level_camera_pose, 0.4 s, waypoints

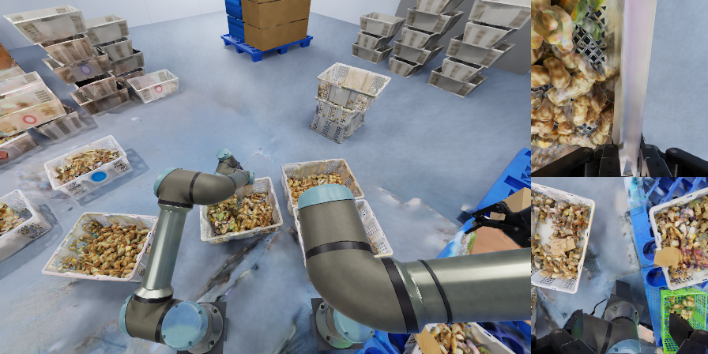R 530 493 169, -19 98 -7, 37 1 -93, 88. L -132 1075 818, 36 93 7, -22 2 97, 17. Camera 1238, -1 78 63, 100 1 0
R633623292481598493537501407088 L467769454536593507478502597017

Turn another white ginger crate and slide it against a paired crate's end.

R633623292481598493537501407087 L469767457536593508478500598000
